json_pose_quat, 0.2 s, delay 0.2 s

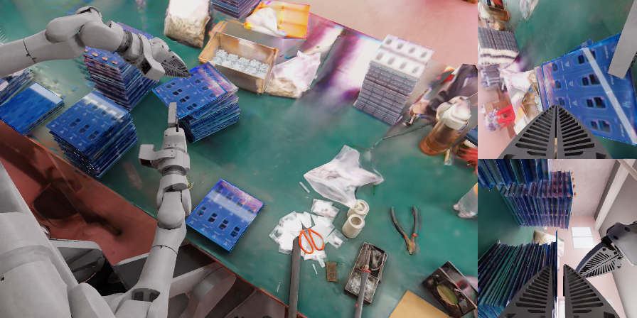R 488 328 188, 57 82 0, 1 0 100, 18. L 581 380 244, 67 -12 -74, -71 22 -67, 0. Camera 105 -446 1089, 37 45 -81, 77 -64 0
{"right": {"position": [0.488, 0.328, 0.188], "rotation": [0.210, 0.213, 0.676, 0.674], "gripper": 0.018}, "left": {"position": [0.581, 0.380, 0.244], "rotation": [0.246, -0.565, 0.741, -0.266], "gripper": 0.000}}

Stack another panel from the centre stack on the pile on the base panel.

{"right": {"gripper": 0.010}, "left": {"position": [0.578, 0.382, 0.254], "rotation": [0.244, -0.565, 0.742, -0.266]}}
